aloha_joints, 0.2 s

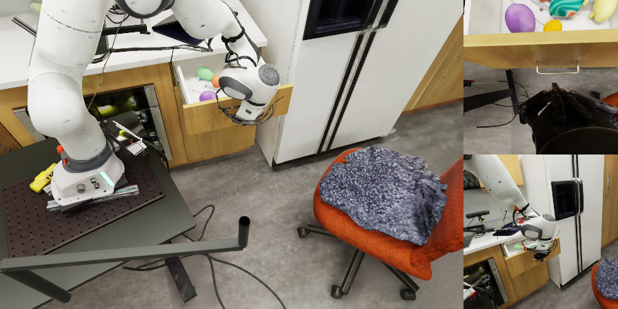R joints -8 32 1 -123 45 147 57, 542 -11 26, 5 39 -92, 97 -22 -4, 1. Camera 84 -683 829, 32 54 -78, 86 -51 0
[-0.135, 0.554, 0.010, -2.143, 0.780, 2.568, 0.995, 0.01]

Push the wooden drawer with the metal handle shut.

[-0.137, 0.588, 0.048, -2.107, 0.823, 2.604, 0.974, 0.00]
